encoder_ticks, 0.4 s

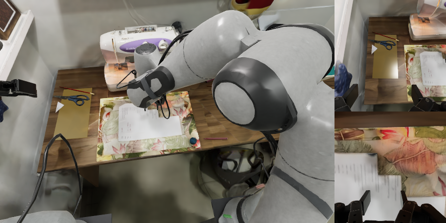R joints 31 24 0 -121 -2 145 33, 499 -7 58, 1 -2 -100, -2 -100 2, 55. L joints 4 -63 6 -161 0 126 8, 352 354 392, 48 -2 -88, -2 -100 1, 88. Camera -18 6 817, 54 -9 -84, -13 -99 3
2400,2324,2051,674,2030,3698,2419,55,2097,1332,2116,221,2053,3478,2140,88

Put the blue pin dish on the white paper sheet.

2325,2259,2042,567,2041,3774,2309,88,2097,1332,2116,221,2053,3478,2140,88
